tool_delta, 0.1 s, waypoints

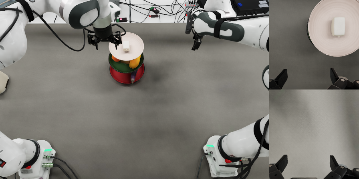R 389 837 673, 0 100 1, 24 0 97, 89. L -121 668 505, 0 100 0, 100 0 2, 89. Camera 1053, 2 92 39, 100 -2 0

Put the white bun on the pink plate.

R500499499500500500501 L502502500500499500500
